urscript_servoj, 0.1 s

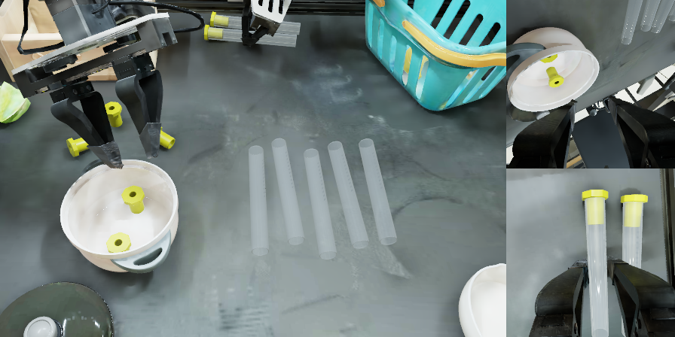R joints -38 36 -9 9 39 -38, 335 0 14, 17 37 -91, 98 -11 14, 18. L joints 23 0 34 -47 55 -34, 0 109 111, -51 -36 -78, 0 -91 42, 31. Camera -266 1 426, 62 -2 -78, 0 -100 2
servoj([-0.6692, 0.6358, -0.1592, 0.1609, 0.6764, -0.6687]) # right
rq_move(185) # right
servoj([0.3987, 0.0030, 0.5933, -0.8210, 0.9657, -0.5950]) # left
rq_move(132) # left

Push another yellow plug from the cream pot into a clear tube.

servoj([-0.6767, 0.6378, -0.1640, 0.1608, 0.6807, -0.6695]) # right
rq_move(255) # right
servoj([0.3337, 0.0241, 0.5726, -0.6888, 0.9970, -0.8411]) # left
rq_move(136) # left
